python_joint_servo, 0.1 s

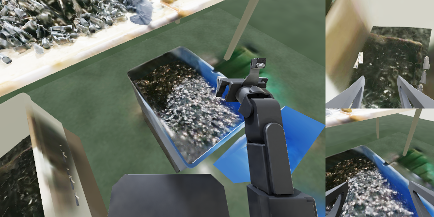R joints 2 5 -1 -112 -6 -1 43, 557 -220 -7, 93 3 -38, 2 -100 -3, 99. L joints -36 -36 44 76 53 6 -41, 214 710 -150, 35 44 -83, 78 -62 0, 52. Torso joints 140. Base. Camera 220 24 381, 50 0 -87, 0 -100 -1
right.servo_j([0.027, 0.084, -0.010, -1.956, -0.112, -0.016, 0.743])
right.gripper.move(0.099)
left.servo_j([-0.625, -0.635, 0.760, 1.324, 0.919, 0.111, -0.721])
left.gripper.move(0.052)
torso.move(0.140)
base.move(0.000, 0.000, 0.000)

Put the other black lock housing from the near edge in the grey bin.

right.gripper.move(0.100)
left.servo_j([-0.710, -0.612, 0.835, 1.476, 0.931, 0.167, -0.803])
left.gripper.move(0.066)
